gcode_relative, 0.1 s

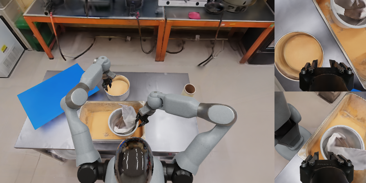R 313 -1 236, -16 37 -92, 79 60 10, 30. L 626 239 210, 0 1 -100, -87 50 0, 39. Camera -94 -15 1304, 54 2 -84, 2 -100 0

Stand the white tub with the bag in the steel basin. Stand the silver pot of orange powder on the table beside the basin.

M2
